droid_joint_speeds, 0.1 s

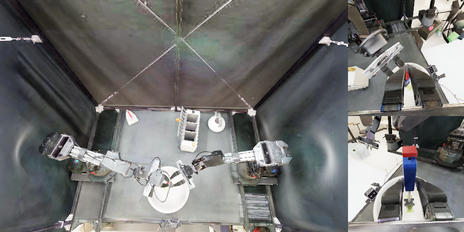R joints 2 1 35 123 34 -136, -111 25 222, -48 84 -26, 87 50 -1, 22. L joints -15 -15 21 4 29 -3, -118 26 322, -22 -81 -55, -96 27 0, 0. Camera -166 17 1135, 44 0 -90, 2 -100 1

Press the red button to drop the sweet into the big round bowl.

[0.00, 0.01, 0.01, 0.02, 0.01, -0.03, 1.00, 0.01, 0.03, 0.07, -0.02, -0.08, 0.03, 1.00]
